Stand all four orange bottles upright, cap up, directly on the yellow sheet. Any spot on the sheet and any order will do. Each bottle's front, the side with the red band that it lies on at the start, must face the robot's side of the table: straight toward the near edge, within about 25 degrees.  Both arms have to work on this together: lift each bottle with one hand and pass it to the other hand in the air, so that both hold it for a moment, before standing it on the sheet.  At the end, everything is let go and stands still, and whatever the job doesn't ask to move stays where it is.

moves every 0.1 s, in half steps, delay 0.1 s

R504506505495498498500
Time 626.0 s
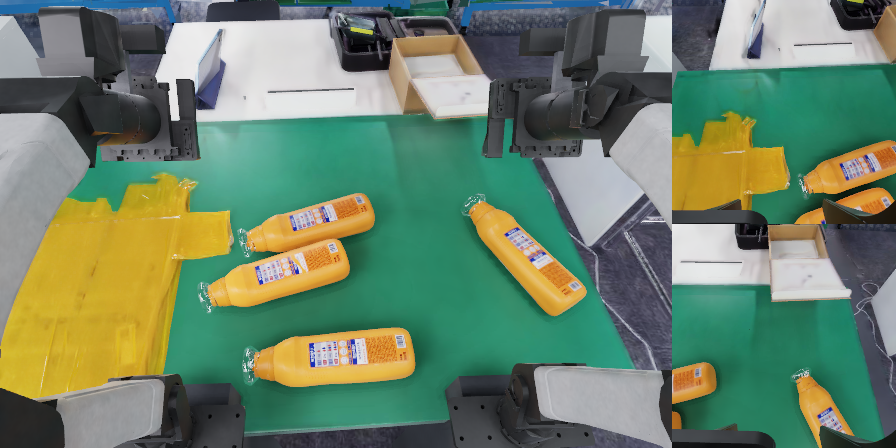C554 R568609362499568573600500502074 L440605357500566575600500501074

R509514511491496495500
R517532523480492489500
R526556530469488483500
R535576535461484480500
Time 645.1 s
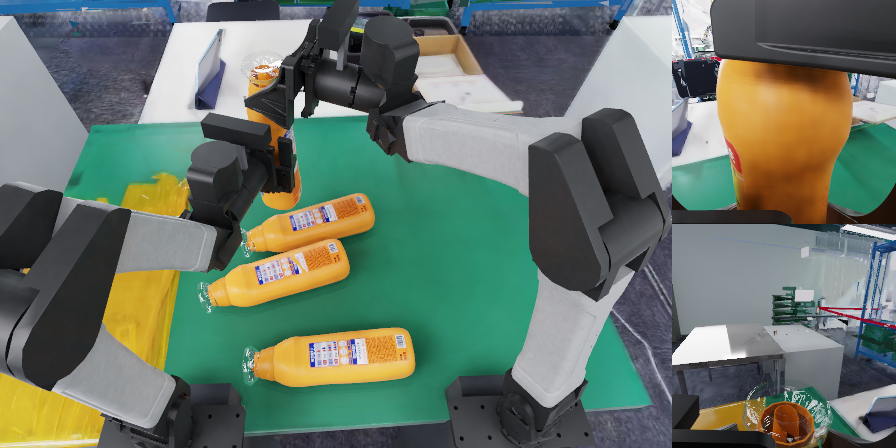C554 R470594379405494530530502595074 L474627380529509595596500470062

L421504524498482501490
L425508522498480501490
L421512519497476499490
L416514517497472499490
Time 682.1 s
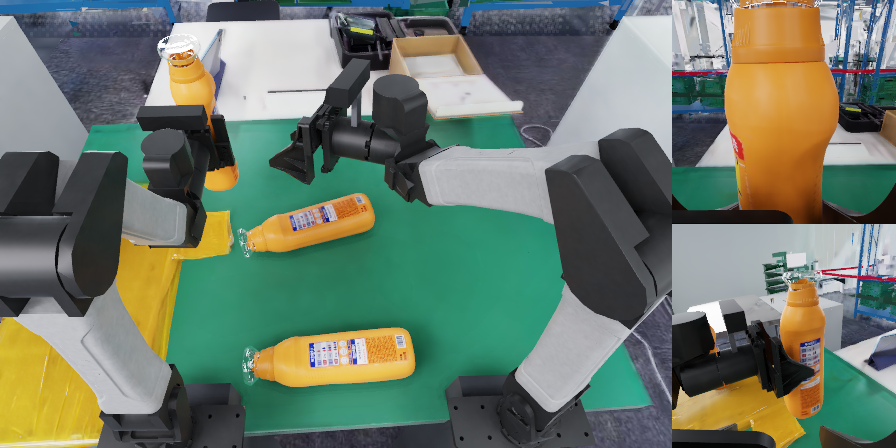C554 R478617367407513534535515592074 L439628394493502600600501507061

R471552458496488476500 L405500518502462499490
R472548460498486475500 L403500514502460499490
R472550462500486474500 L402500510502458499490
R475548467500488476500 L409502507502460499490
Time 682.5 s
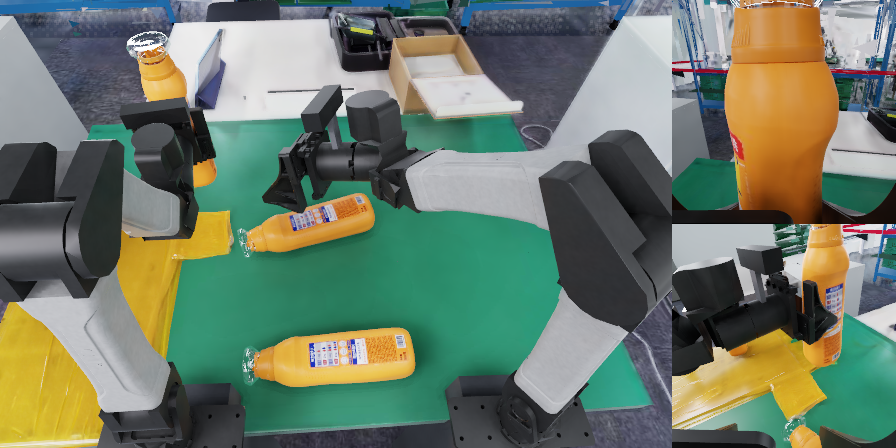C554 R475629356408532524531520593074 L424629396473502596596501527061

R476552460500486474500 L404506501502458499490
R481554456499484472500 L403508497502458499490
R483546462500484476500 L411506495502460499490
R486546458500482474500 L407504493502458499490
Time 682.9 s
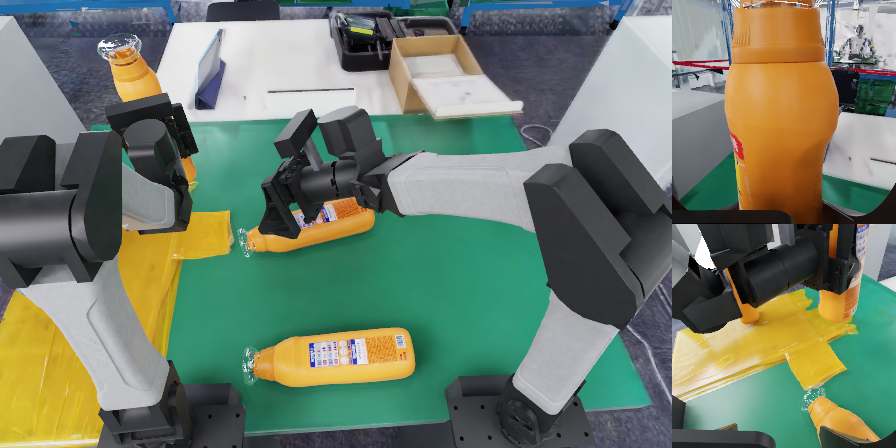C554 R474638348413546515527521594074 L414631397458502591591502542061

R488548453499482472500 L406502491504456498490
R488540457501484478500 L415502489502462499490
R491540454503480477500 L411508482502458499490
R497542449501478471500 L409512477502456499490
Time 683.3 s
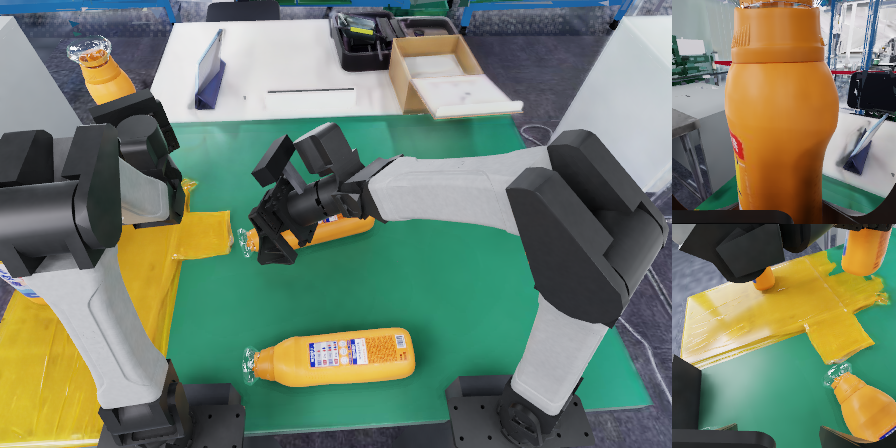C554 R474646339420560504522523595074 L402631396442501581581502558061

R497536458501480478500 L421512480500462500490
R498536455503478477500 L418514473500458500490
R506538449501476473500 L415510470502456499490
R503532457502480479500 L427510473502462499490
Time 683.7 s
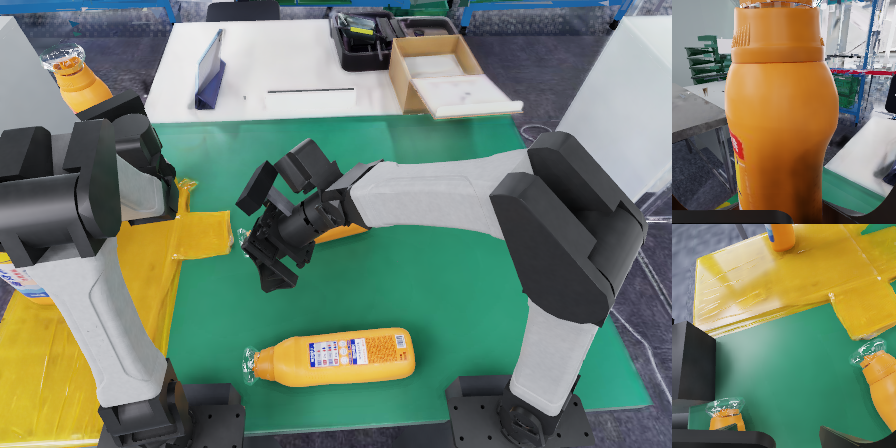C554 R476652329431572493516525596074 L392633393428501569569502572061

R504532455501476478500 L424514466502458499490
R512534449501474473500 L421518460502454499490
R508528459502478479500 L435516465502462499490
R510530454502474479500 L430518459502458499490
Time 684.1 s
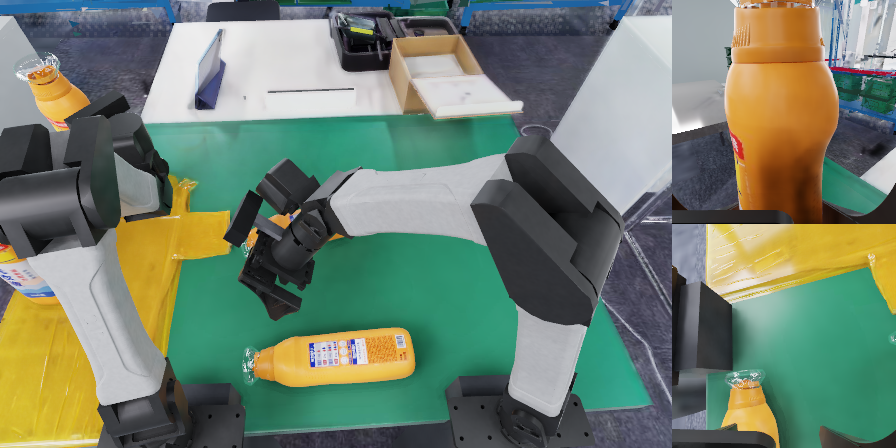C554 R479657319444581483509527596074 L382635389416501554554502584061

R517530449500472476500 L425518454503454501490
R512524462503476481500 L439514461503462501490
R509526461503476481500 L437522451500458500490
R513528459502476479500 L432528445500452500490
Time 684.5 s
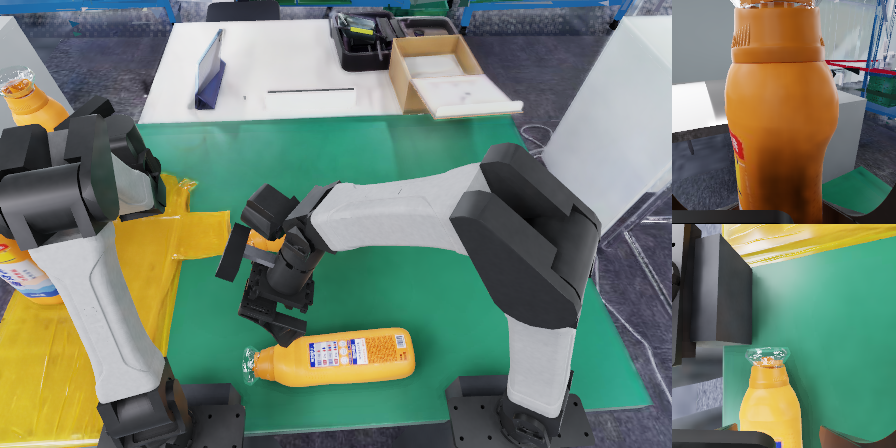C554 R483661311457587475502529596074 L374638384407501538538502593061

R500536465504478483500 L425536439502448499490
R485542476507482490500 L423544429500444500490
R483530492507488495500 L445532443500458500490
R478520505509494500500 L451536447500462500490
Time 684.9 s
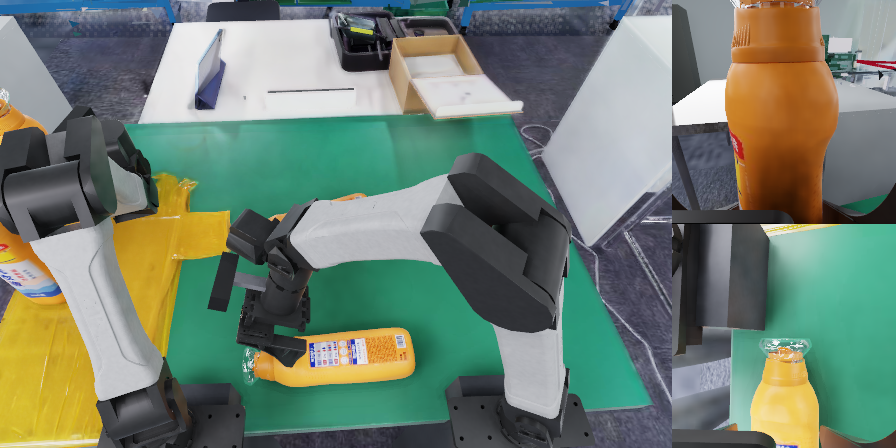C554 R484666305469590471496529595074 L364643377401500515515501599061

R470512511509496505500 L450540450500464500490
R474510509506496504500 L451550458499470498490
R485508505 L454560459497478497490
R492506501 L468554472497486499490
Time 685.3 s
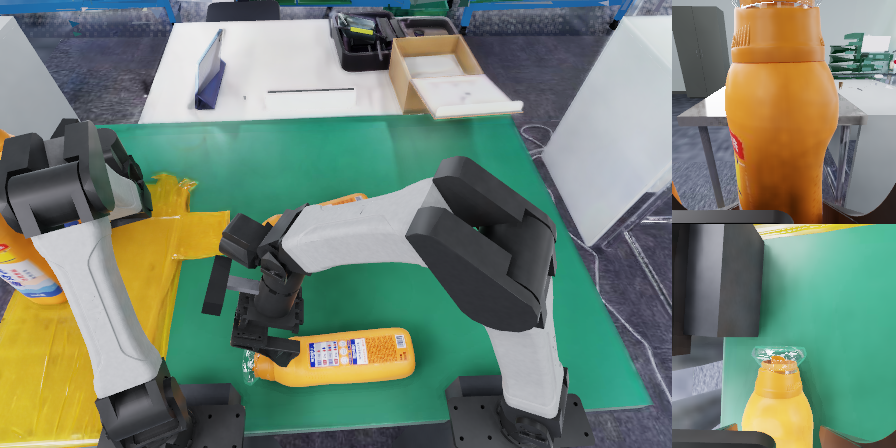C554 R481668306468591473494527596074 L358649371400500500500502600061

R492504501 L481548487500492500490
R491504500 L489538494
R491504500 L491530495
R491504500 L491520495
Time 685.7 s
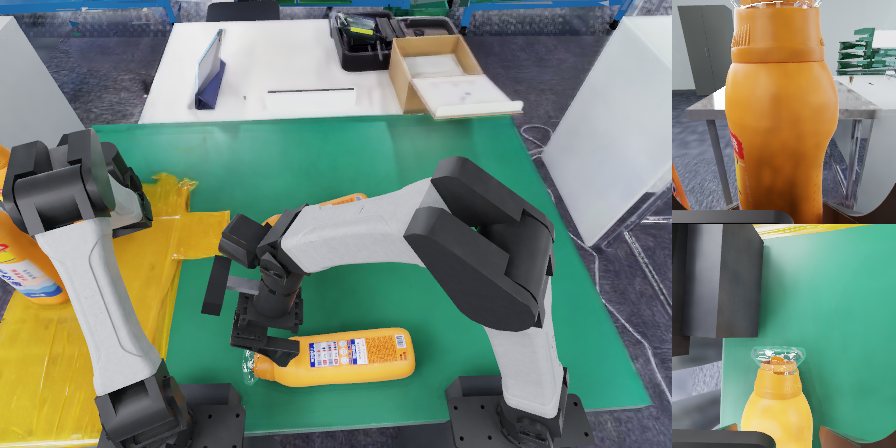C554 R481668306468591473494527596074 L356655369400500497497502600061

R492504501 L491518495
R491504500 L491516495500498500514
R493504499 L491516495500498500513
R493504499 L493518494497498499513
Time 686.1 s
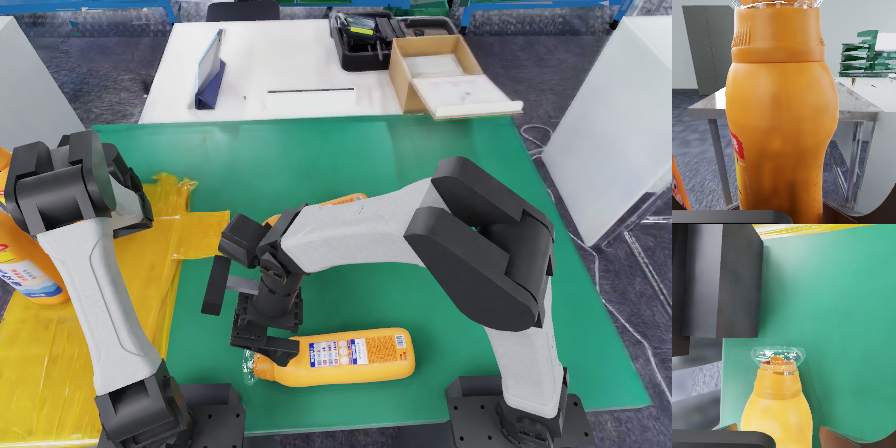C554 R481668306468591473494527596074 L356655369400500496496501600068

R493504499 L493518494
R493504499 L493516494
R493504499 L493516494
R494504501 L509514496497502499500
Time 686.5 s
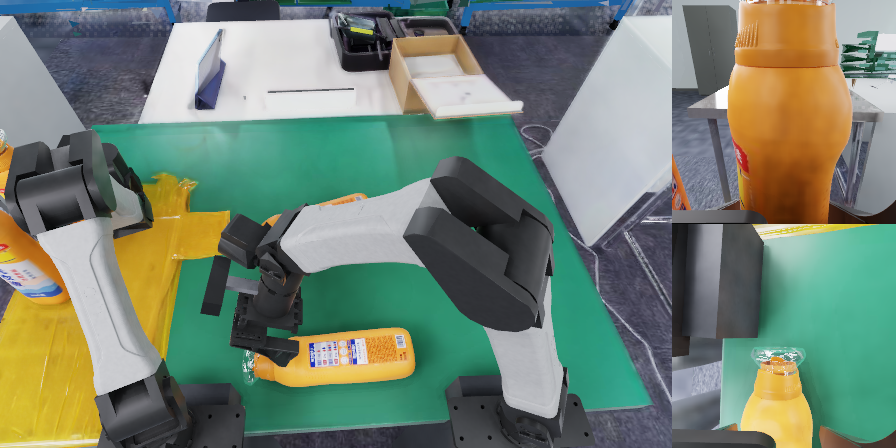C554 R481668306468591473494526596074 L356655369400500496496500600074

R496502502 L524512496497506499500
R496502502 L543512494496512500500
L559512494493516499500
L561502499493516499500
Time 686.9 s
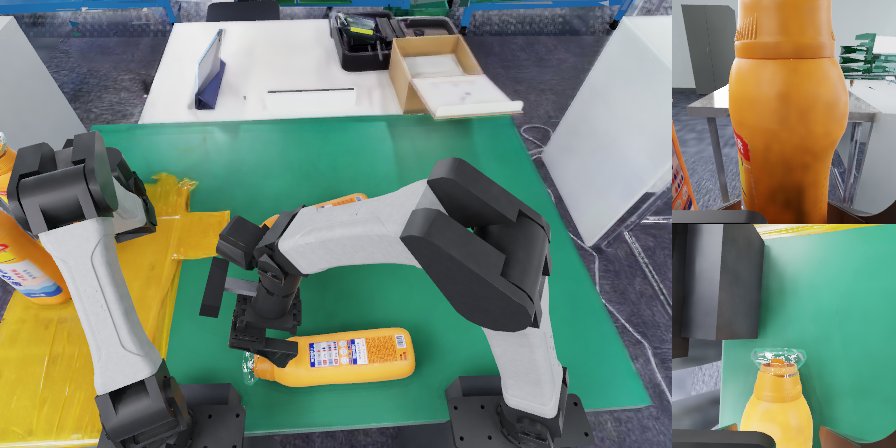C554 R481669306468591473494526596074 L359657368400500498498500600074

L539488505497512499500
L528476503500510500500
L524472500503508501500
L527480501501510502500
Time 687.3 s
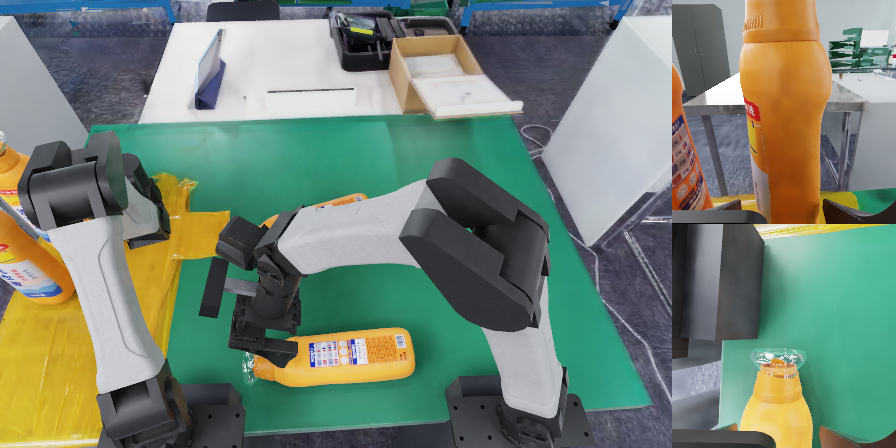C554 R481669306468591473493526596074 L365658368400500503503502600074

L528484503501510502500
L525486502498510501500
L522484501498508501500
L522480501500508500500
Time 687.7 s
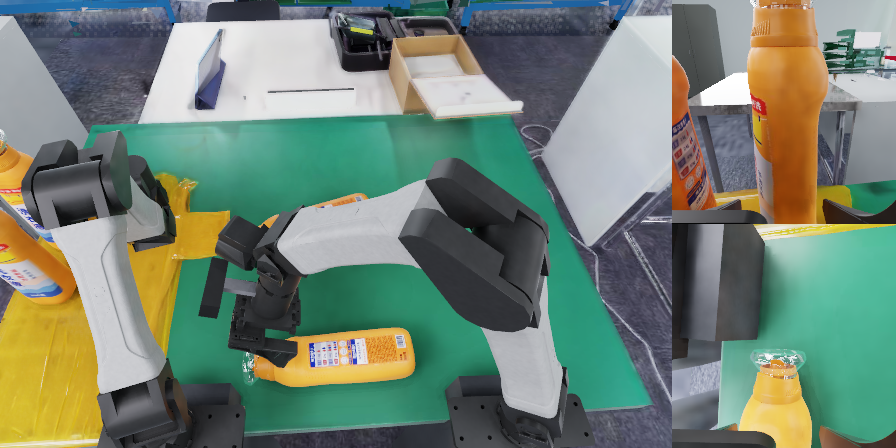C554 R480669306468591473493526596074 L369658368400500506506502600074

L521480502500508500500
L516482502500506500500
L510486502
L506488499
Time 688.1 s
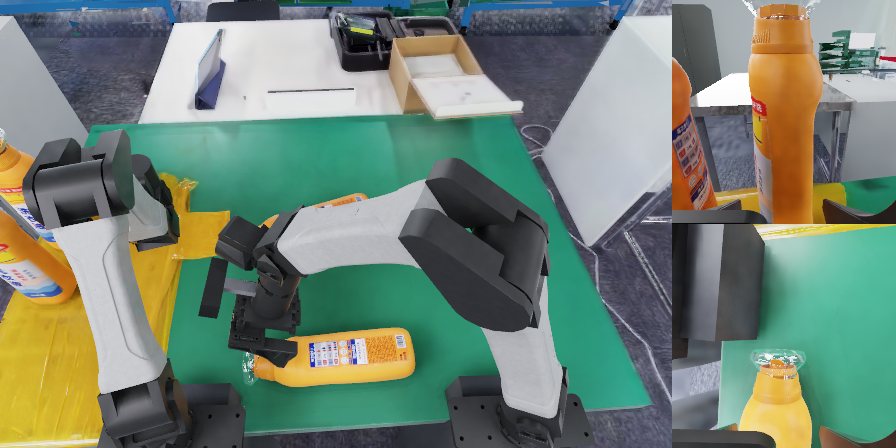C554 R480669306468591473493526596074 L371656369400500508508502600074

L506490499
L506490499
L506490499
L506490499
L506490499
L504490500
L503494501
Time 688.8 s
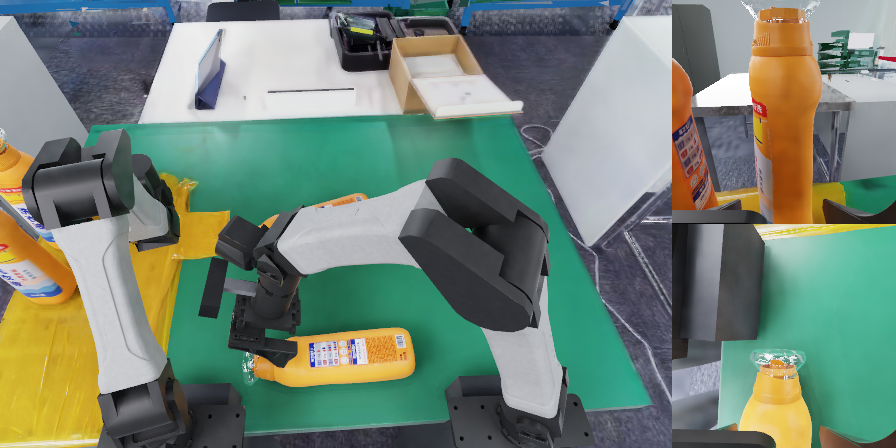C554 R480669306468591473493526596074 L372656368400500509509502600074

hold
hold
hold
R499514494501500497500
R499528487499500494500
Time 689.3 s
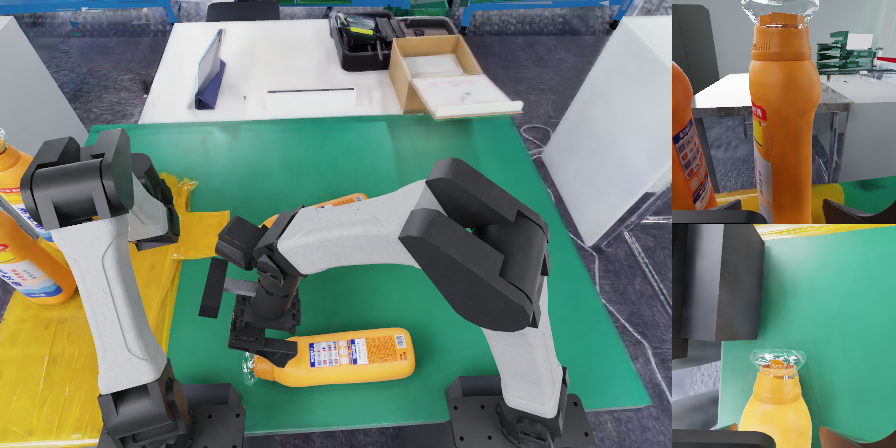C554 R480669306468591473493526596074 L372655368400500509509502600074

R498544481498500490500
R497552477498502490500
R492548482498504495500
R491540484498504495500
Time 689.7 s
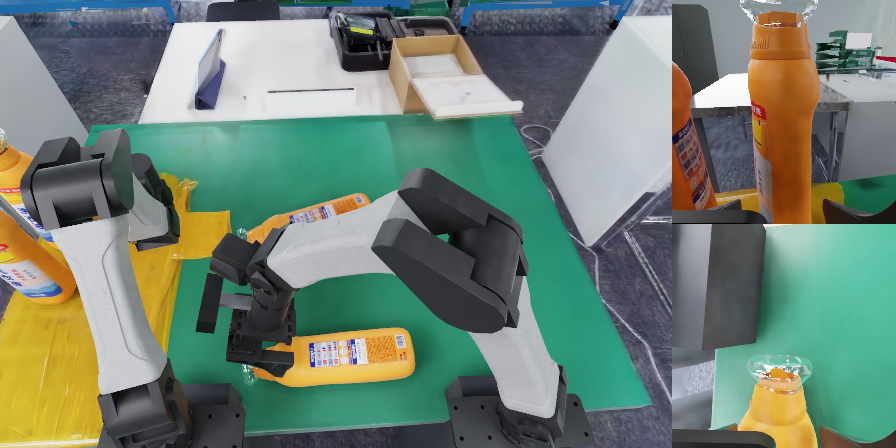C554 R479676303471592473491526596074 L372655369400500510510502600074

R496536486498504495500
R497534488498506495500
R497526488498506496500
R498522490498506496500
